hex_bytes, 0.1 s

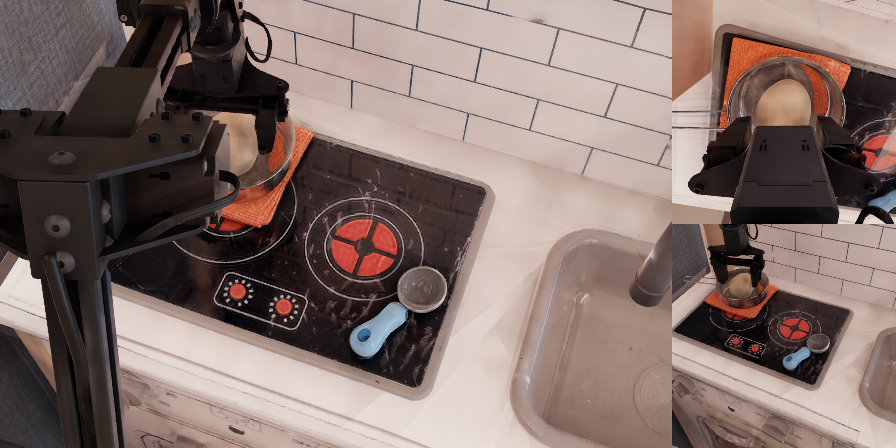R -84 551 435, 1 100 -3, 99 -1 -12, 55. Camera 606, 0 84 54, 100 0 0

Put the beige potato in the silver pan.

7548117AB7FF7EF800001
